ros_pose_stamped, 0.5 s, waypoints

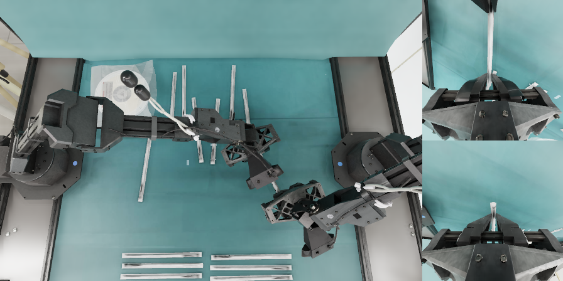R -86 -203 54, 27 13 -95, -42 91 1, 7. L 40 -145 55, 4 -35 -94, -40 85 -33, 8. Camera -156 -16 796, 29 1 -96, 1 -100 -1
right_pose: {position: {x: -0.0860, y: -0.2035, z: 0.0538}, orientation: {x: -0.210, y: 0.966, z: 0.036, w: 0.149}}
right_gripper: {position: 0.0072}
left_pose: {position: {x: 0.0399, y: -0.1446, z: 0.0547}, orientation: {x: 0.206, y: -0.962, z: 0.178, w: 0.018}}
left_gripper: {position: 0.0075}

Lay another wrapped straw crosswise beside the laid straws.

right_pose: {position: {x: -0.1674, y: -0.2046, z: 0.0523}, orientation: {x: -0.479, y: 0.864, z: 0.077, w: 0.136}}
right_gripper: {position: 0.0052}
left_pose: {position: {x: -0.0999, y: -0.0857, z: 0.0546}, orientation: {x: 0.473, y: -0.863, z: 0.175, w: -0.042}}
left_gripper: {position: 0.0050}
